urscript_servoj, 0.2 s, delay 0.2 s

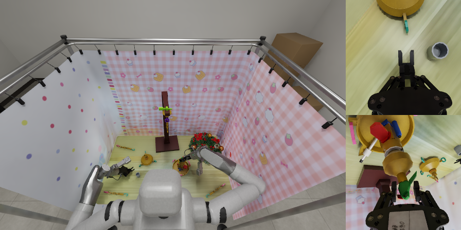R joints 71 65 -67 -122 -48 -61 36, 363 -110 187, 23 48 -84, -62 74 26, 30. L joints 30 55 -22 -118 -11 41 -61, 324 315 54, 37 -43 -83, -77 -64 -1, 8. Camera -113 -31 1173, 69 0 -72, 0 -100 1
servoj([1.2439, 1.1352, -1.1755, -2.1263, -0.8383, -1.0583, 0.6245]) # right
rq_move(145) # right
servoj([0.5247, 0.9588, -0.3921, -2.0623, -0.1982, 0.7126, -1.0630]) # left
rq_move(225) # left

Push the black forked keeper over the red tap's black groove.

servoj([1.2713, 1.1578, -1.1667, -2.1388, -0.7832, -1.0753, 0.6448]) # right
rq_move(141) # right
servoj([0.5226, 0.9531, -0.3806, -2.0744, -0.1653, 0.6829, -1.0173]) # left
rq_move(255) # left
